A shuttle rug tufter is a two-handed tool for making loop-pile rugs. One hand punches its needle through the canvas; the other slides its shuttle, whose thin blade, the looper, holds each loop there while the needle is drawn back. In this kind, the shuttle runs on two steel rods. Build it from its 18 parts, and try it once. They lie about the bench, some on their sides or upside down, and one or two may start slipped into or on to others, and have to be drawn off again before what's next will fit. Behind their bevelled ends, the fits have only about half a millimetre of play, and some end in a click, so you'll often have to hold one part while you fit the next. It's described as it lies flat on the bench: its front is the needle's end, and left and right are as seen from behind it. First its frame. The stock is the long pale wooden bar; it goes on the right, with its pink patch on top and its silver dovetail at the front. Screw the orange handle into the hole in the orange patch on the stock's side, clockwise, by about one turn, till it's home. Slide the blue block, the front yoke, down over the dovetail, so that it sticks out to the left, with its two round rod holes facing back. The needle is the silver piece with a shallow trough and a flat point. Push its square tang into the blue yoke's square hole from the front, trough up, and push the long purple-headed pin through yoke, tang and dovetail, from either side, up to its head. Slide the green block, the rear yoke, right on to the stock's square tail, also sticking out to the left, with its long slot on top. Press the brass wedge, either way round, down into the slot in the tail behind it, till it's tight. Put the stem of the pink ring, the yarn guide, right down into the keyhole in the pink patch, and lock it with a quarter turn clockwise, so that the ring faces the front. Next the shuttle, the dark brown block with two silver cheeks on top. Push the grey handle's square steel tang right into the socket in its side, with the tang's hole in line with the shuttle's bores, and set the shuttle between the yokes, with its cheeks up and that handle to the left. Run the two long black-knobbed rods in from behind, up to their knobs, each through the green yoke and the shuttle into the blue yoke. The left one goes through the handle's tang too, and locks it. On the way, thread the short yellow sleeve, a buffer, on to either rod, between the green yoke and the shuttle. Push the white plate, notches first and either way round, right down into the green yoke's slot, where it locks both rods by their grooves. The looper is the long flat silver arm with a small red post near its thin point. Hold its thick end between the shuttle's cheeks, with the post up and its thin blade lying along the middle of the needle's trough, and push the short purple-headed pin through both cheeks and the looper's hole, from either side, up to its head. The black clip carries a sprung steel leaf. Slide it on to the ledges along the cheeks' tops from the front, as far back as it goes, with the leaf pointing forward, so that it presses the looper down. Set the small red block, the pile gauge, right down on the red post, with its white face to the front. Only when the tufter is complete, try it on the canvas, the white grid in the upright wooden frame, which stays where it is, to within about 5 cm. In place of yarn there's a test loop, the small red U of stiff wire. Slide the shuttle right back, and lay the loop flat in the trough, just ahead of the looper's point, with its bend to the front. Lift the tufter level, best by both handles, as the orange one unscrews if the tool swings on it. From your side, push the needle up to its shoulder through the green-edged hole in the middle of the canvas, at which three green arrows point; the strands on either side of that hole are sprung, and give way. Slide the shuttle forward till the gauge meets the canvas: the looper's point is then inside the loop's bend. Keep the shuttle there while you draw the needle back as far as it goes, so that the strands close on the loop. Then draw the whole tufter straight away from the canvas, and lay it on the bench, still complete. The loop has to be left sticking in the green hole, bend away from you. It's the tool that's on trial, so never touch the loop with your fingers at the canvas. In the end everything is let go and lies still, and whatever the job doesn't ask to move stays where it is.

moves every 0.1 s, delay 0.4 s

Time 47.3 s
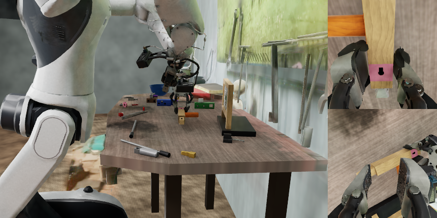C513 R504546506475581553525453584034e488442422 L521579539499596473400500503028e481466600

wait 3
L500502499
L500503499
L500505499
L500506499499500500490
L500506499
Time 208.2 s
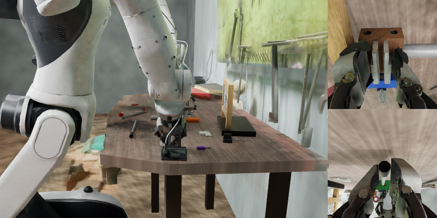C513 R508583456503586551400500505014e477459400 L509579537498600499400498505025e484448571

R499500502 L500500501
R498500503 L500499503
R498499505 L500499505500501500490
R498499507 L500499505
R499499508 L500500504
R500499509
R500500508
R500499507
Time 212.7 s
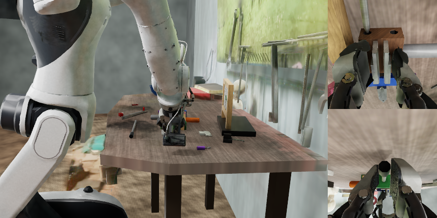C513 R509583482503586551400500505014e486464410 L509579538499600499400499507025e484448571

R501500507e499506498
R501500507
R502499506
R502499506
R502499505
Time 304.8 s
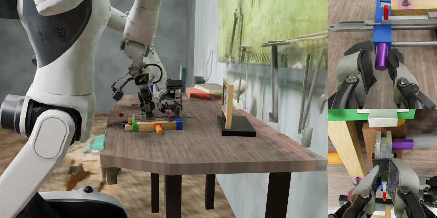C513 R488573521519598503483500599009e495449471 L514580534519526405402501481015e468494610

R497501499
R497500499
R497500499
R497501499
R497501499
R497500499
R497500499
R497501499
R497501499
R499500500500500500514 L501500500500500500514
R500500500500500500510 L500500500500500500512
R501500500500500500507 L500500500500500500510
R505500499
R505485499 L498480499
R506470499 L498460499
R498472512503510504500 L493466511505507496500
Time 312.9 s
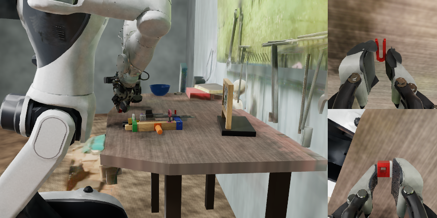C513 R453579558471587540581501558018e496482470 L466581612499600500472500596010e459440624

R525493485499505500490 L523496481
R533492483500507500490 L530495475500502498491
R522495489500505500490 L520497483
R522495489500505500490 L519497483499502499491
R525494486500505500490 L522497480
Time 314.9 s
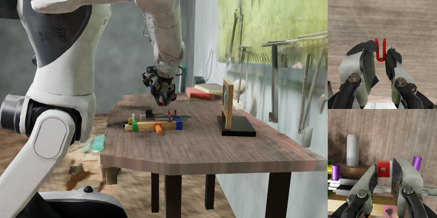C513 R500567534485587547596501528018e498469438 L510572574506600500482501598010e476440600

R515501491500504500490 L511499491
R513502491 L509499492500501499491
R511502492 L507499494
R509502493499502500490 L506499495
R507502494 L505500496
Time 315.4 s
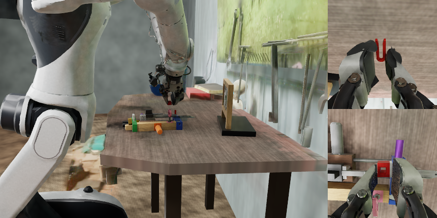C513 R509565530489587549598501522018e497467434 L518570567507600500484501599010e479441595

R506504494 L503501498
R506505494
R506507494499502500490
R504505496
R503503497
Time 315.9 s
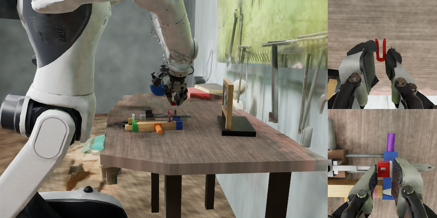C513 R513565528490587549598501519018e497468433 L521570564508600500485501599010e480442593

R502501497
R501501497
R501501497
R501502497
R501501498
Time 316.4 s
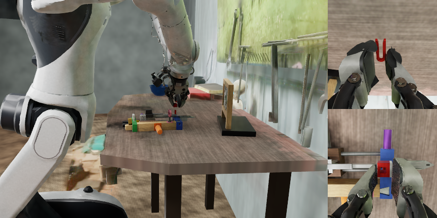C513 R514566527491587549598500518018e497468433 L521570564508600500485501599010e480442593

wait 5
R500501499
R501502498
R501503497501499500490
R501503497
R500503498
hold
hold
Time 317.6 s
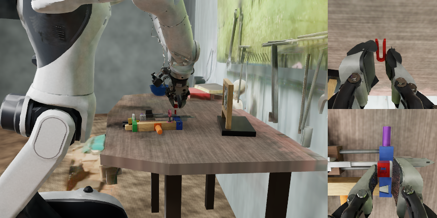C513 R515567526491587548598501518018e497468433 L521570564508600500485501599010e480442593

hold
R499501500
R499502500
R499504500499499500490
R499504501
R499505501
R499505501
R499505501
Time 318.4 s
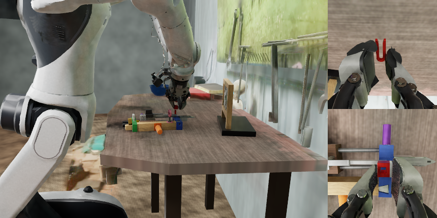C513 R515568525490587549598501518018e497469432 L521570564508600500485501599010e480442593

R499503501
R499502500
hold
hold
hold
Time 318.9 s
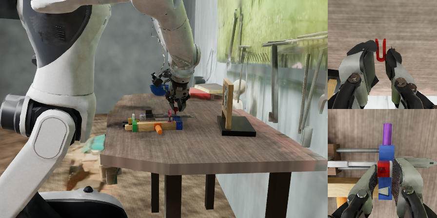C513 R515570525490587548598501519018e497470433 L521570564508600500485501599010e480442593

R500504500
R500506500
R499508500501500500490
R499508500
R499505499
R500502499
hold
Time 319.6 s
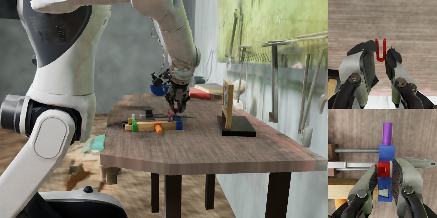C513 R515572525490587549598500519018e497471434 L521570564508600500485501599010e480442593

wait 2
R500500500500500500514
R500500500500500500510
R500500500500500500508
hold
R500481500
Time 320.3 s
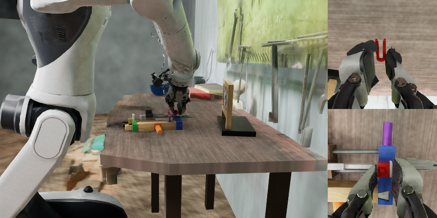C513 R515573525490586549598500519018e497472434 L521570564508600500485501599010e480442593

R500464500
R489457496498492495500
R475461489494484491500
R463470483492478489500
R462478480491476487500
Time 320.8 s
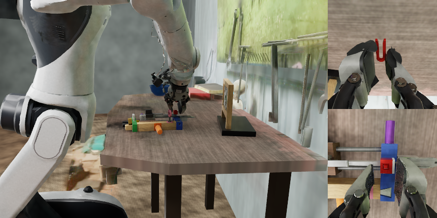C513 R514570524490587548598501519027e497470433 L521570564508600500485501599010e480442593

R462489477489474486500
R462495476489471485500
R468498476488469485508 L502500487
R475498476488469485508 L504501474
R488498478488469484509e499489508 L508501457
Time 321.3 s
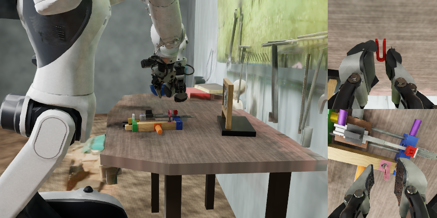C513 R500556517493594534586489550027e494455429 L521570564508600500485501599010e480442592

R495499478488468485505e499491507 L510502450501501501491
R506501481490469486507 L510502443
R514503481490470486505 L510502442
R518511483491475489500 L509505451
R517518486492479491500e502492519 L508508460
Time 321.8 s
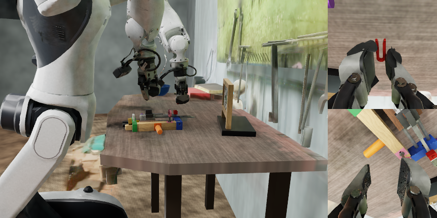C513 R490555504508599512542485590036e493447432 L523571553507600501484500599010e482445586

R514527489494485494500e505498525 L505510476
R512531491495489495500 L502510485500500501491
R508530493496493497500 L501506495
R505526495497494498500 L501502499
R502514498499497499500e503503512 L501500502
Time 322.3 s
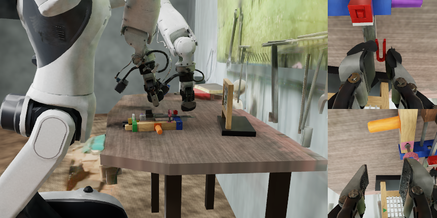C513 R498560497526597505495496600041e494445437 L527573529507600501485500599010e485453570

R499505499e500498507
hold
hold
hold
hold
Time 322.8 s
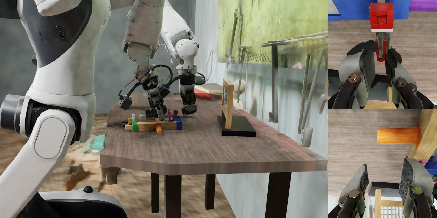C513 R501571494530595504484501599041e497449444 L528575526506600501485500599010e485456567

L500501501
L499502501
L499503501
L499503501500499500491
L500504501
L500504501
L501503501
L501502500
hold
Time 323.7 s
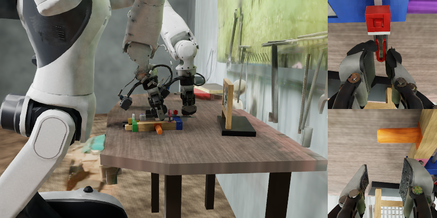C513 R501571494530595504484501599041e496448445 L527576527506600501485500599010e485456567

hold
hold
hold
L500501499
L499501499500500499491
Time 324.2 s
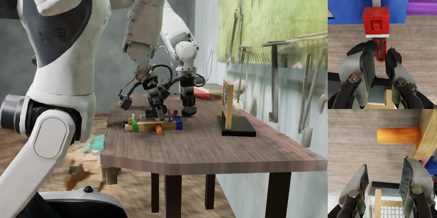C513 R501571494530595504484501599041e496448445 L527577527506600501484500599010e486457567

L499501499
L498501498
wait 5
L500500499500500500514
L500500500500500500508
L500500500500500500506
hold
L500488501
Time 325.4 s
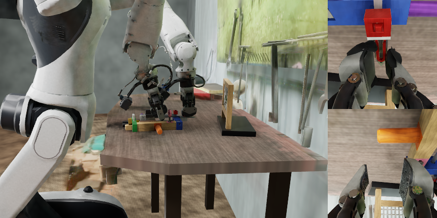C513 R501571494530595504484501599041e496448445 L528577527507600501484500599010e486457567

L500476501
L503480501
L503492501
L501499502
L501499502
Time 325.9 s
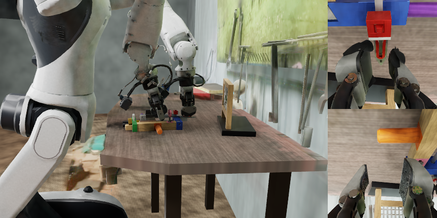C513 R501571494530595504484501599041e496448445 L527575527506600501484500599018e485456567

L501499502
L501499502
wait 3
L495495501497495502500
L490490501495491504500
L484483501492485506500
L479480501489480507500
Re499495505 L475482502486476509505
Re499494506 L471484502485474510505e491488540
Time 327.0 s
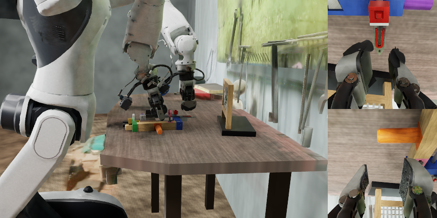C513 R501571494530595504484501599041e496448445 L526570527504600499480502598018e485452571

R501500498 L469490503485473511510e489492540
L470494506485473511508
L469499506485472511512
L467501504485472511508
R487497502 L466504503485472512511
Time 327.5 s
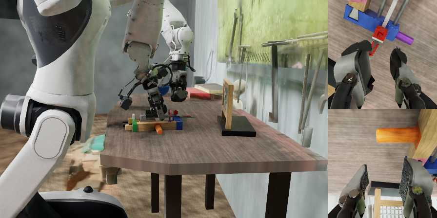C513 R501571495530595504484501599041e496447446 L514562528494597476441516579022e482447589

R475493504 L466507505484472512508
R464491512 L467515505485473512509
R461492517 L467521505486474512505
R477496524 L470526504488477510500
R496501527e500501525 L473529504489480509500
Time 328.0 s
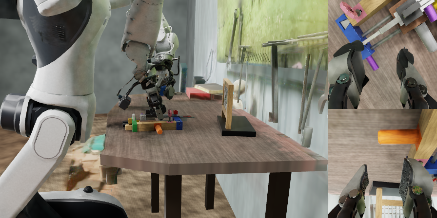C513 R499570494530595503485502599041e496447447 L500561529497585447408518534039e474451611

R522505526e499500520 L479526503492486508500
R537509524 L485522503495490506500
R538509518 L495511501497494502500
R529510512 L497505501
R515507505
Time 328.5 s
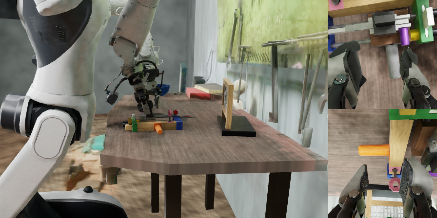C513 R489569503529596503484501599041e497449455 L487571531509571430400505492045e465465624

R506503501e499498506
Re499496505
hold
hold
hold
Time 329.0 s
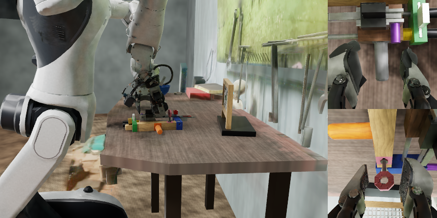C513 R502573510530595504484501599041e497451458 L484575531512569428401501484045e463470625

R501505500500499500500 L500505500501500500495
R501510500 L500510500501500500495
R500508499 L500508499
R500507500500500500496 L500507498500500501493
R501507501 L500507498500500500494
R501508500 L499508498
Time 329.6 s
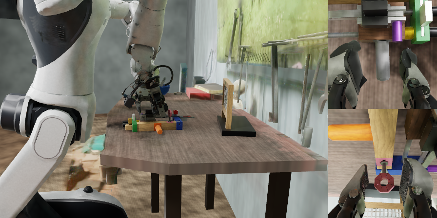C513 R502574510530595504483501599041e497451460 L484577531512569429401501484043e464471625

R501508500e500503507 L499507498
R500506500e499500507 L499505499
R500505499 L500504499499500500494
R500506500 L500505498499500500494
R500505500 L500505498
